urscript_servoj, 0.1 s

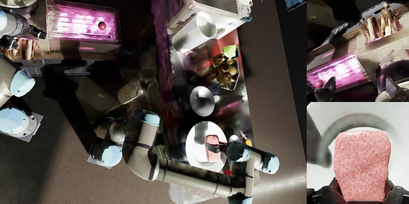R joints 5 -91 66 -61 -78 -110, 224 -665 488, 19 9 -98, -43 90 0, 78. L joints 73 -128 113 -104 -82 -15, 369 320 419, 49 1 -87, -2 100 0, 87. Camera 0 8 1276, 33 -32 -89, 32 -85 42
servoj([0.0842, -1.5836, 1.1470, -1.0708, -1.3699, -1.9273]) # right
rq_move(27) # right
servoj([1.2825, -2.2278, 1.9680, -1.8174, -1.4292, -0.2629]) # left
rq_move(0) # left

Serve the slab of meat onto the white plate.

servoj([0.0840, -1.6290, 1.3214, -1.1994, -1.3719, -1.9274]) # right
rq_move(146) # right
